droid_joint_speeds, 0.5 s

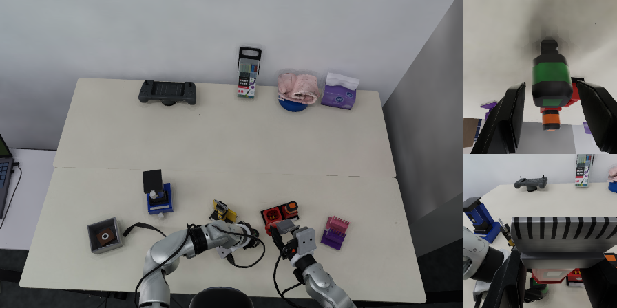R joints 4 -75 -10 -42 90 17 -13, 294 -134 207, 85 49 -22, 45 -87 -21, 40. L joints -88 21 -78 21 90 -50 -11, 313 -72 51, 30 -42 -86, 83 56 2, 45. Camera 26 -6 1099, 47 1 -88, 4 -100 1

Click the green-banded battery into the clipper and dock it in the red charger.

[0.00, 0.00, 0.00, 0.00, 0.00, 0.00, 0.00, 1.00, 0.01, 0.00, 0.01, -0.02, -0.01, 0.01, -0.03, 1.00]
